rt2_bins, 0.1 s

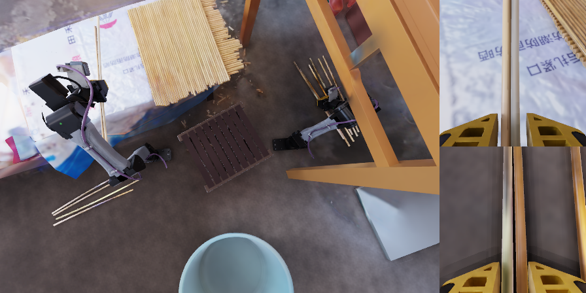R 250 -621 13, 61 28 -74, 40 -92 -1, 16. L 248 445 412, 81 -8 -58, -8 -100 3, 16. Camera -114 26 1028, 13 -1 -99, -9 -100 0

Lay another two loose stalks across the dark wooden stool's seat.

0 128 128 128 128 128 128 255 133 106 131 128 124 112 255
